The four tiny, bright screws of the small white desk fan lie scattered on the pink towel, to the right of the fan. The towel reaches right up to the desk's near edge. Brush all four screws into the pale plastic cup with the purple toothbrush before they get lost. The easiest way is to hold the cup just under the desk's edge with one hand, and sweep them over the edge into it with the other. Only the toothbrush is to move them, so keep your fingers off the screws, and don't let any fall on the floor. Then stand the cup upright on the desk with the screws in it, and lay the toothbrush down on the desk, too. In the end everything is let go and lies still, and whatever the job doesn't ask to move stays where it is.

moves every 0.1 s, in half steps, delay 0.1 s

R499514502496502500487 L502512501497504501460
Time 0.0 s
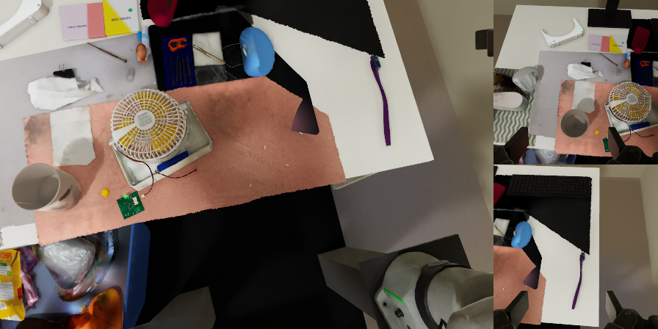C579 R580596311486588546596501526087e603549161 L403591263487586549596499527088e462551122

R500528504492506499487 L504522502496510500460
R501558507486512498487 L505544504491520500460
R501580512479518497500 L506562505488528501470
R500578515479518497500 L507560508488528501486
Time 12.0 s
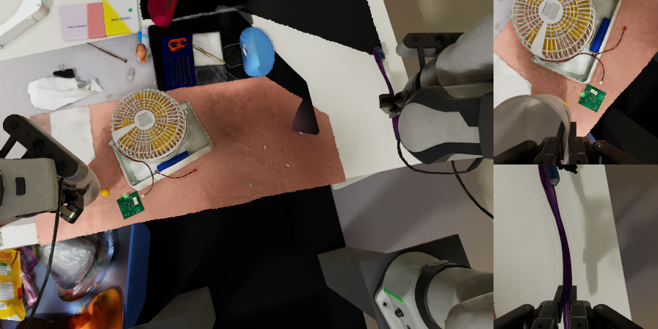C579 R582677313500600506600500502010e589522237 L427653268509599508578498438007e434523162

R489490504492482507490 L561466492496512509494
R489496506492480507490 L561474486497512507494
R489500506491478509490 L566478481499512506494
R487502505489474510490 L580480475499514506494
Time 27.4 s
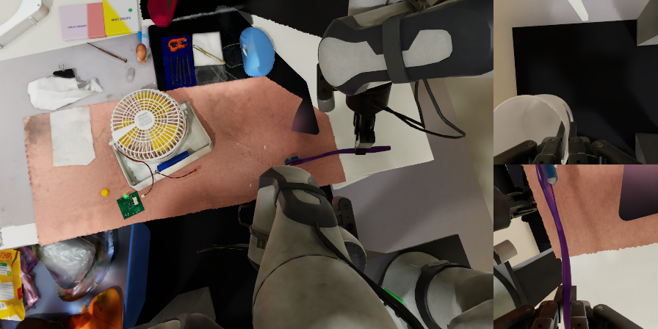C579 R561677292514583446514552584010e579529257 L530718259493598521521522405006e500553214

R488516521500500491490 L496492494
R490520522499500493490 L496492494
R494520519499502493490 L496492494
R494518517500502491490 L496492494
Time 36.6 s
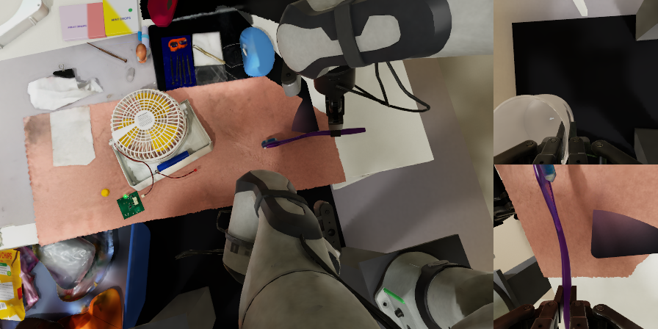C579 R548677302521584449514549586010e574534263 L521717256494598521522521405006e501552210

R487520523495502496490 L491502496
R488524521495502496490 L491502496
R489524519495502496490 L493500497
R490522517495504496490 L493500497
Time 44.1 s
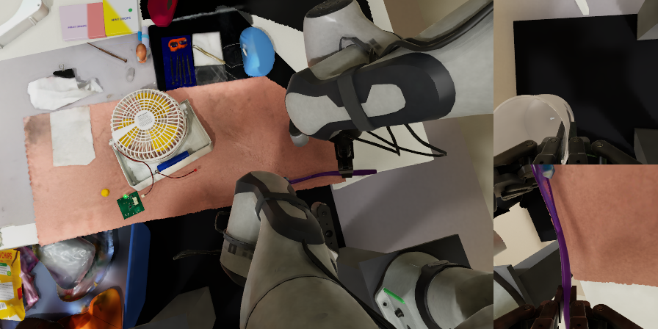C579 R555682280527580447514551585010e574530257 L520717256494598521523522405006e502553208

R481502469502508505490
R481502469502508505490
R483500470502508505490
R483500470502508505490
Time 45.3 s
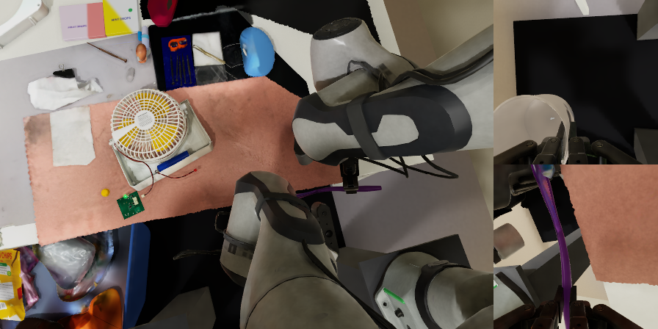C579 R557681272527581448514550585010e575527251 L520717256494598521523522405006e502553208

R430480530500504500490 L476500496
R423490533 L467500491
R427498531496504498490 L464500488
R429506531495506498490 L463500485
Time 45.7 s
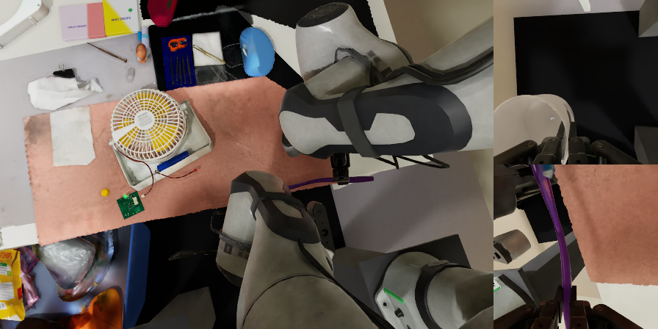C579 R550677277528583451514547587010e574527250 L517717256493597521524522405006e502553208

R434510529495506498490 L465502486
R442514526494504499490 L470504489
R449514521494504499490 L475506491
R458512516494504499490 L481508494
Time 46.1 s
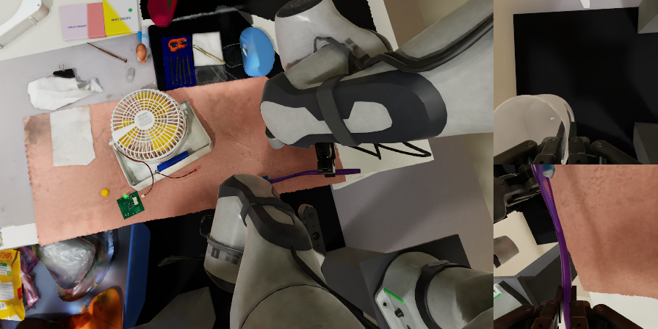C579 R544677280529583452514546587010e572528252 L512716254493598521524522405006e503552206

R465512515494504499490 L480508495
R468514516494504499490 L479508497
R470516517495504498490 L477508496
R469520519495504498490 L477508498
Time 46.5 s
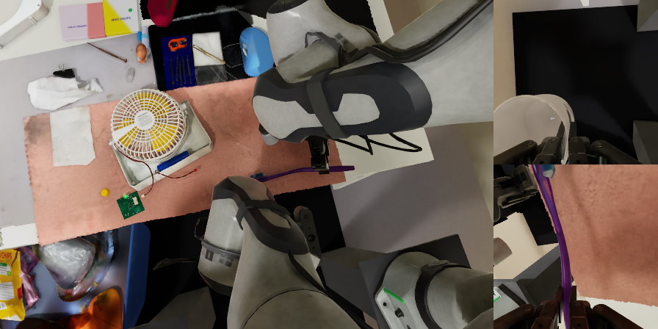C579 R542678282529582451514547587010e571530255 L510716253493598521524522405006e503553204

R473518516496504498490 L481508498
R476516513 L487506501
R480512511 L492506503
R482510510 L494506504
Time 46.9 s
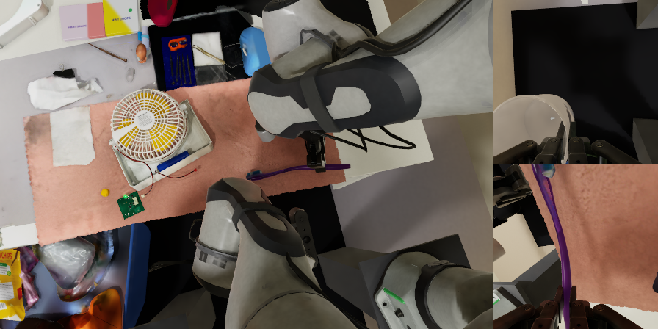C579 R540679283528582451515547587010e570531257 L508717252493598520523521405006e504553204

R483510508 L496506505
R486508507 L496506505
R489508504 L494506504
R493504501 L495506502
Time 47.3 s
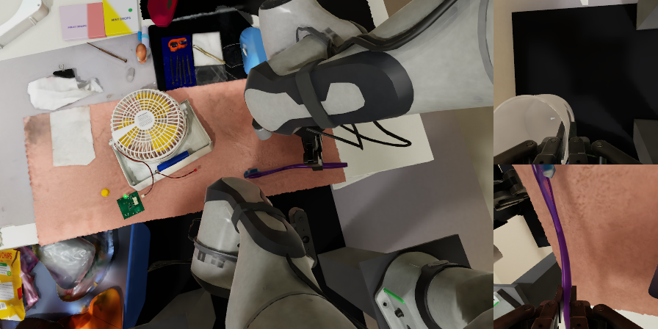C579 R539680284528582450516547587010e569532258 L508717253494598521523522405006e505554203

L497504501
hold
R501496498
R503496499 L502496501
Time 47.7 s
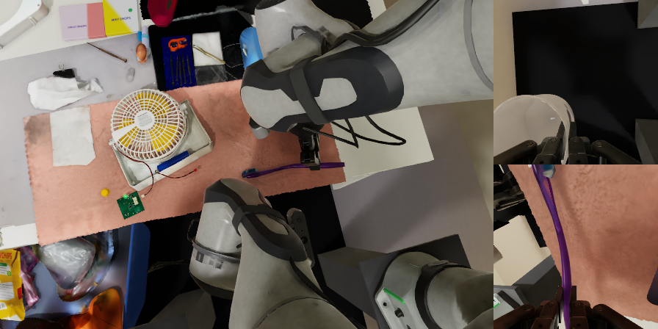C579 R538681284529581449516548586010e568533260 L507718253494597521522522405006e507556202

R503496499 L502496501
R503496499
R503496499
R503496499
R503496499
R503496499
R503496499
R503496499
R503498497
R502498495
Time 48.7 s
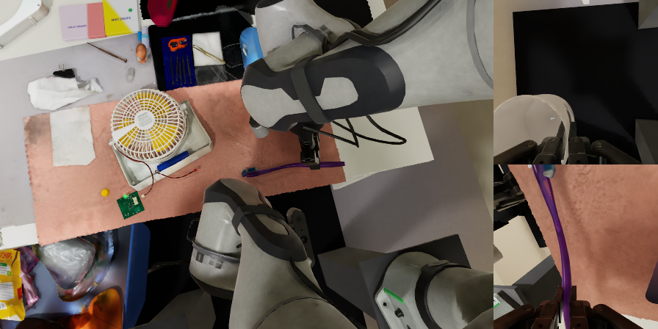C579 R538680285528581449516548586010e568533260 L507718253494597522523522405006e507556202

R502500495
R502500496
hold
hold
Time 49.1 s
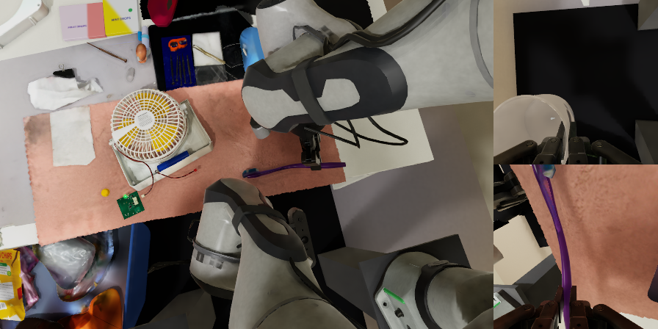C579 R538680284529581449516548586010e569533260 L508717253495597522523522405006e507556202

hold
L496502498
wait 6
R498504499
R498508499
R498510499498498499490
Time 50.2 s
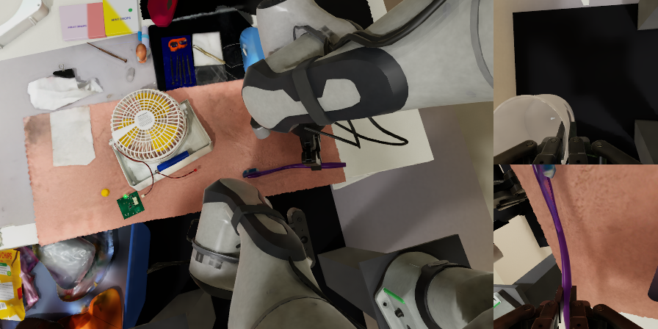C579 R538680284529581449516548586010e569533260 L507717253494598521523522405006e507556202

R497514501
R497516501
R499520502
R499522502
R499524502
R499528502
R498528504
R498530505499498497490
R498528505
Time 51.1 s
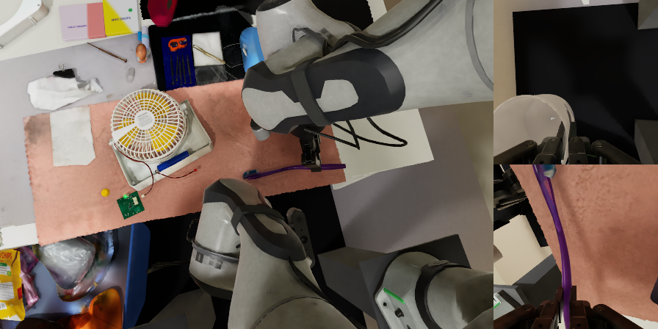C579 R538681283529581449516549586010e568533260 L507718253494598521523522405006e507556202

R497526507500496496490
R500500500500500500490
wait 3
R501502492
R504504486
R505504478
R505504474
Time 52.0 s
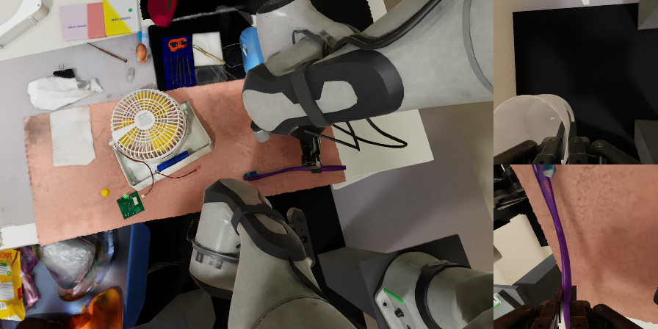C579 R539681282529580448516549586010e568533260 L507717253494598521523522405006e507556202

R503504473
R502504472
R502504472
R500504471
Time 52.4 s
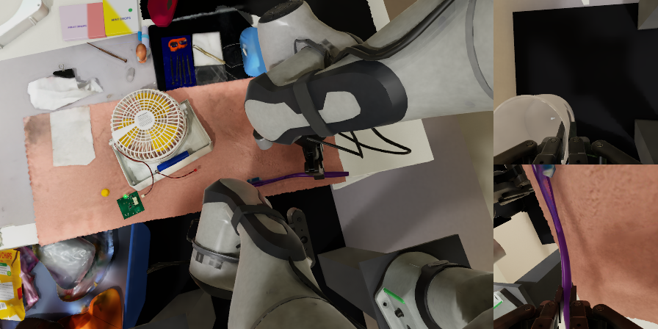C579 R540681279530580448516550585010e569533259 L507717253494598521523522405006e507556202

R498504471
R498502471
R496502470
R495502472
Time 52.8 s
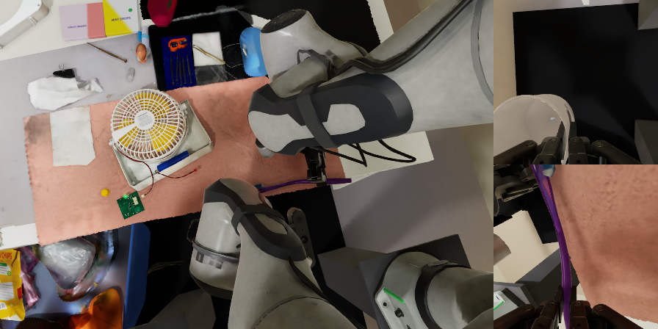C579 R541682275530580448515550585010e569531257 L507717253494598521523522405006e507556202

R495502472
R495502472
R495502472
R494502471
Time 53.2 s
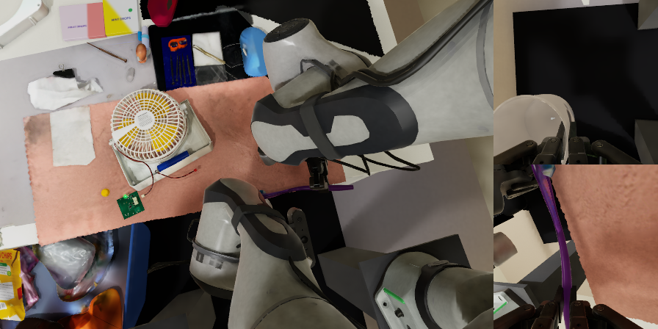C579 R542682272530580448515550585010e569531256 L507717253494598521523522405006e507556202

R494502471
R494502471
R493500477
R491500485
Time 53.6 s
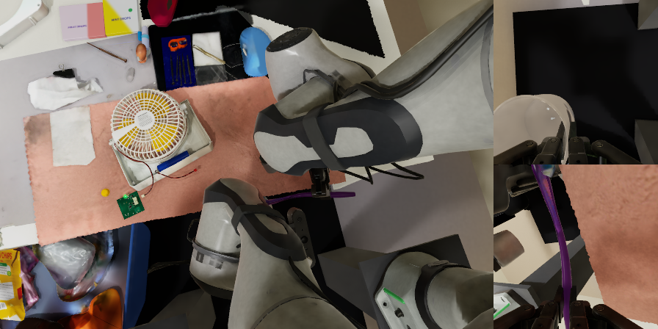C579 R543682268530580448515550585010e570530254 L507717253494598521523522405006e507556202

R489486495
R487472501
R482458516
R481446527
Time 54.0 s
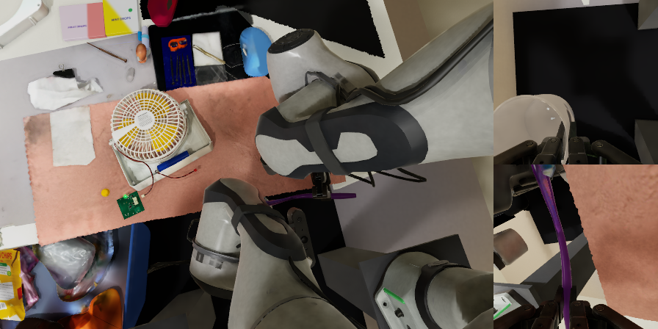C579 R543681268530580449515549586010e571529252 L507717253494598521523522405006e507556202

R483454523
R484468517
R487482509
R490492502
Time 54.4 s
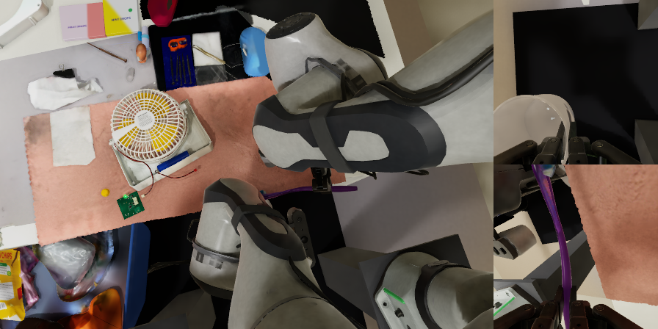C579 R542675271530582450515547587010e572527249 L507717253494598521523522405006e507556202

R490496502
R493500501
R493502501
R494504499
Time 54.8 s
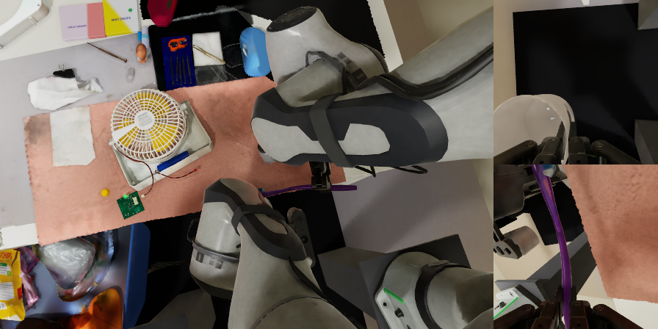C579 R541674272529581449517548586010e572527248 L507717253494598521523522405006e507556202

R496504498
R496506498
R498506499
R500504500
